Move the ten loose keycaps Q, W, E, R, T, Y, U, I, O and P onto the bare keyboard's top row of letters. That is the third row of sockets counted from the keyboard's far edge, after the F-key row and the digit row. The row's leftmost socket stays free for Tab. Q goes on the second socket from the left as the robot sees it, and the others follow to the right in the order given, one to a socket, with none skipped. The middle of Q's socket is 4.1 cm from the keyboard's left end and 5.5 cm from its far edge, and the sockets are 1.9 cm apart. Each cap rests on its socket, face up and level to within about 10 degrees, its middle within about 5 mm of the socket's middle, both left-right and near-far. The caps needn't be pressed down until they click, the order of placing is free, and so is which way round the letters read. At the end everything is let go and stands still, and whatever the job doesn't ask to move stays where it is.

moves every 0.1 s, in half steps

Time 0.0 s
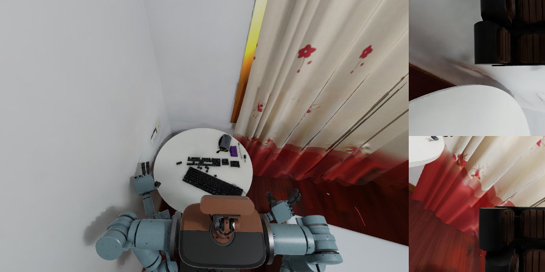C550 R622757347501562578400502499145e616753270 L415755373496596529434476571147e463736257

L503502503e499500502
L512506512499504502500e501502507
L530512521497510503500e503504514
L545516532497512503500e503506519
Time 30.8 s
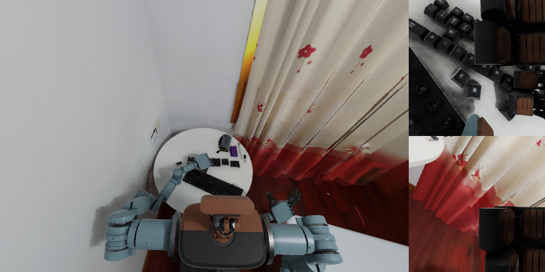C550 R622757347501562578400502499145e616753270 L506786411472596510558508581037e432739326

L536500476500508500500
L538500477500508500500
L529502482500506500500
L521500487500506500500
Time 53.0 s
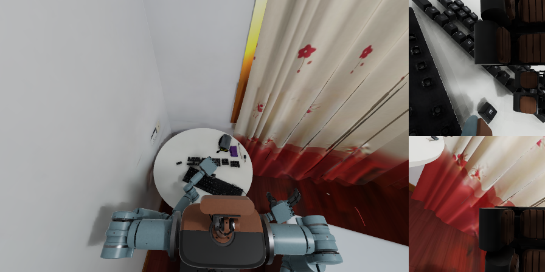C550 R622757347501562578400502499144e616753270 L517784407477595522538488592043e455742304

hold
hold
L496504505498490495485
L493508510497480488485
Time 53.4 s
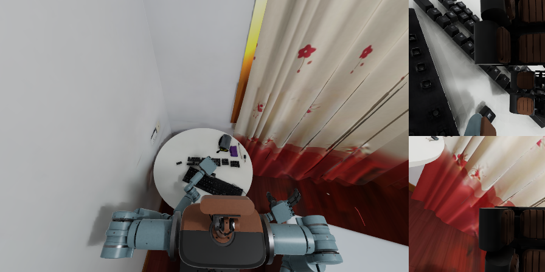C550 R622757347501562578400502499144e616753270 L516784409478595521533487594030e458741304

L499510506495484487500
L503510503496490490500
L501512503498496495500
L500516500e492502509
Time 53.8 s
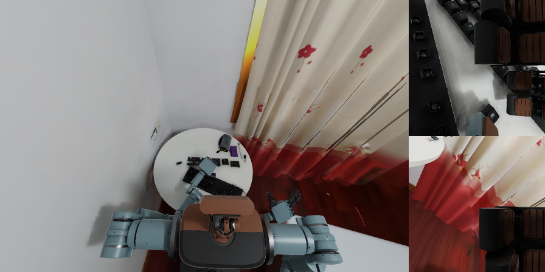C550 R622757347501562578400502499144e616753270 L516787409483597517526488596027e463738304

L497514501
L499510502
L501508503
L501506503
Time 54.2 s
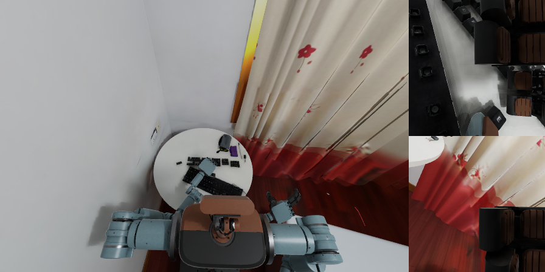C550 R622757347501562578400502499144e616753270 L516789409482597517526488596027e462738305

L500502500500500500487
L500500500500500500487
hold
Le490504502
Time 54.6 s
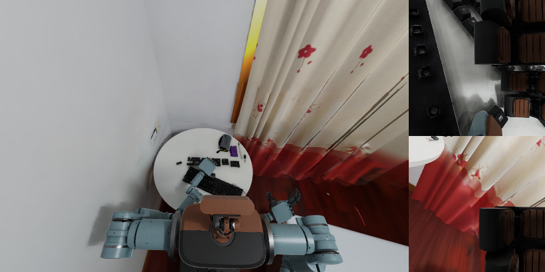C550 R622757347501562578400502499144e616753270 L516789409483597517526488596017e462738305

Le491506501
hold
hold
hold
